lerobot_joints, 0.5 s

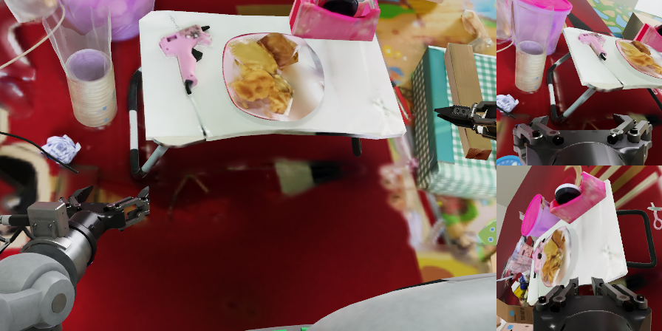R joints -9 16 -52 83 119 -27 -22, 531 -298 331, 54 65 -53, 2 -64 -77, 19. L joints 36 -17 50 -106 -84 -18 -15, 437 255 243, 76 -31 -57, -16 -94 29, 96. Camera 3 205 1080, 49 -17 -86, -9 -99 15
{"right_j1.pos": -9.4, "right_j2.pos": 16.3, "right_j3.pos": -51.6, "right_j4.pos": 82.8, "right_j5.pos": 119.4, "right_j6.pos": -27.3, "right_j7.pos": -21.7, "right_grip.pos": 20, "left_j1.pos": 35.9, "left_j2.pos": -16.6, "left_j3.pos": 50.3, "left_j4.pos": -106.5, "left_j5.pos": -84.4, "left_j6.pos": -18.2, "left_j7.pos": -14.8, "left_grip.pos": 99}

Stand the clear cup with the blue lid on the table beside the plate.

{"right_j1.pos": -6.3, "right_j2.pos": 16.2, "right_j3.pos": -55.6, "right_j4.pos": 82.8, "right_j5.pos": 120.0, "right_j6.pos": -26.6, "right_j7.pos": -22.3, "right_grip.pos": 19, "left_j1.pos": 42.9, "left_j2.pos": -16.1, "left_j3.pos": 54.9, "left_j4.pos": -103.6, "left_j5.pos": -73.7, "left_j6.pos": -31.1, "left_j7.pos": -20.5, "left_grip.pos": 100}
